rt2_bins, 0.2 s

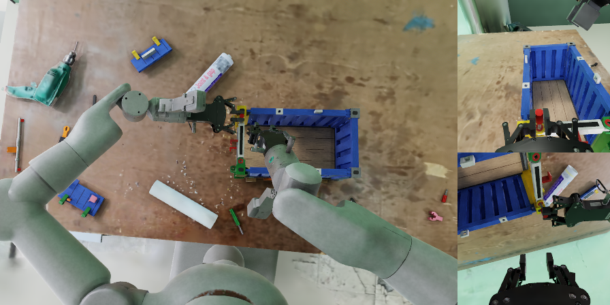R 418 -23 361, 52 19 -83, -4 98 20, 29. L 465 39 242, 13 -95 -27, -99 -14 0, 11. Camera 265 32 1150, 12 2 -99, 16 -99 0

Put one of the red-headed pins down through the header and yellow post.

0 128 128 128 128 128 128 148 128 128 125 128 128 128 255
